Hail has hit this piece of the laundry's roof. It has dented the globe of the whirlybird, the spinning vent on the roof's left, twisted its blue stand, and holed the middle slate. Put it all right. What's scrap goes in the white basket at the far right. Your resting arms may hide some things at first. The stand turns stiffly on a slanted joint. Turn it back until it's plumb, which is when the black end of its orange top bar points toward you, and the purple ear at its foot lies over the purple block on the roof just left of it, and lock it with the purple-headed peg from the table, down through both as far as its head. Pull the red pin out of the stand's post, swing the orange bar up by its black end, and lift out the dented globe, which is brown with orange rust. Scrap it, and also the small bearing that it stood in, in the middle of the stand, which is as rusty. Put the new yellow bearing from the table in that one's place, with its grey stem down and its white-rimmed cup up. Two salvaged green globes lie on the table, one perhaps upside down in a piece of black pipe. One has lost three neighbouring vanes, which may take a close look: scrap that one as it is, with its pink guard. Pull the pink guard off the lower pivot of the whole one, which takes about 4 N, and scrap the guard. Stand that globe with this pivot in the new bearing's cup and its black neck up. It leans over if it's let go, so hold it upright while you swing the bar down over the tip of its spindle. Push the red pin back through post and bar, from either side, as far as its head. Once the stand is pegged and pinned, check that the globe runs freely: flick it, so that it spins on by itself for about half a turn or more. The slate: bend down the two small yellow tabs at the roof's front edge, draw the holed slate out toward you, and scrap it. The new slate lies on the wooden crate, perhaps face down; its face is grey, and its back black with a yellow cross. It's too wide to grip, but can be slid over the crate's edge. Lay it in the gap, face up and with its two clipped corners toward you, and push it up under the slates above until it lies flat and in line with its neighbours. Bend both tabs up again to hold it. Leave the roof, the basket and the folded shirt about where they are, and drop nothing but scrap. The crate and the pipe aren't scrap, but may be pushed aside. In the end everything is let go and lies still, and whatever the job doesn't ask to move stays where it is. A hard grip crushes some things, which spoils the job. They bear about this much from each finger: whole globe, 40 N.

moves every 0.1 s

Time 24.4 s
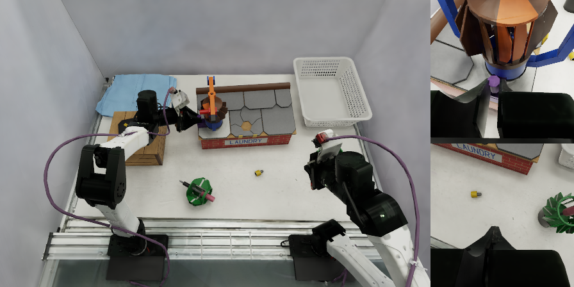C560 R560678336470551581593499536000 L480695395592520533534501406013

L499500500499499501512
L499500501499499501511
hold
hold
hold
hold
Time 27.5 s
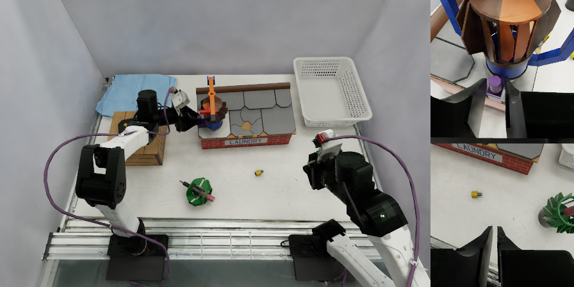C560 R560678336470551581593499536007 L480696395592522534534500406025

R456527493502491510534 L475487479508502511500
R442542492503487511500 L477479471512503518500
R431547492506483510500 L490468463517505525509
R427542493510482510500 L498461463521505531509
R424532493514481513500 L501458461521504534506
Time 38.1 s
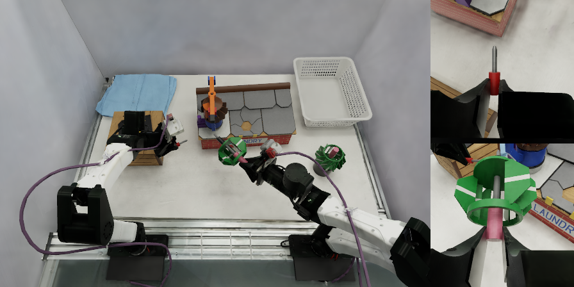C560 R515693349426510567568509573018 L459707373569560540542512410013

R582518523480523501490 L492502508498496502490
R581517526478527504490 L492501508499496502490
R579513530477530507490 L492501509499496502490
R574504536478532509490 L493501508499496501490
R571492542480533511490 L495502506499497501490
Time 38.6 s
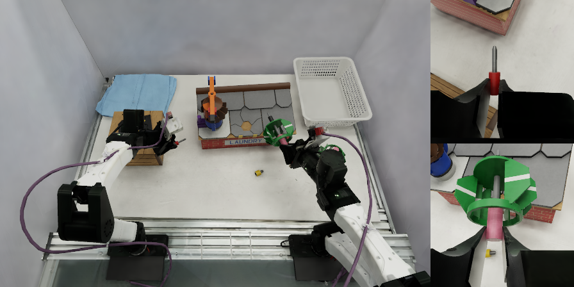C560 R550690362459518590590525536018 L457707374568561541544512411013

R568490550482532511490 L497502503
R567492556483531510490 L499501501
R565501561484528508490
R565505563485527507490
R563507565488524505490
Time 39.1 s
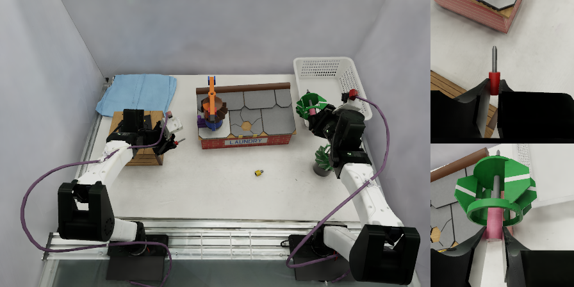C560 R579684387496532595591540490018 L457707375567562542545511411013

R562509568490522503490
R559519570490519501490
R558528569490517500490
R556536568490514498490
R554542566490512497490
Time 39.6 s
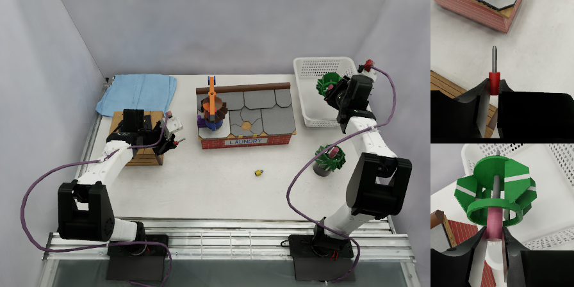C560 R601689416515541590586539468018 L457707375567562542545511411013

R551549565491509495490
R548554563491506494490
R542557556491503493490
R538556550491501492490
R529547535492501493490
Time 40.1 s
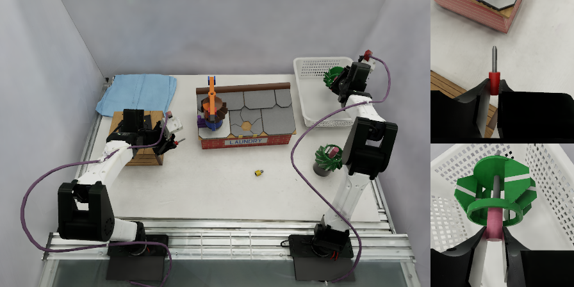C560 R616704439521545587586534461018 L457707375567562542545511411013

R522537525494500494490
R514525510495501495490
R510516503496501496490
R508513499496501497490
R507512498496501497490
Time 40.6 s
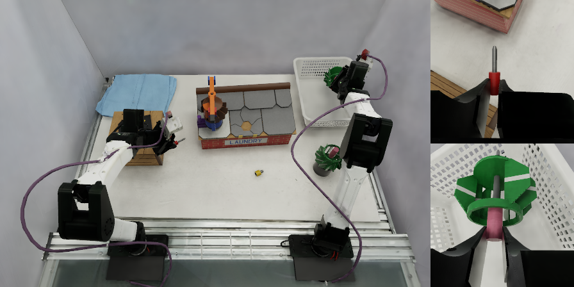C560 R620710446522546586587531461018 L457707375567562542545511411013

R507513498496501498490
R507515497496501498490
R506515497496501498490
R505513497497501499490
R503508498
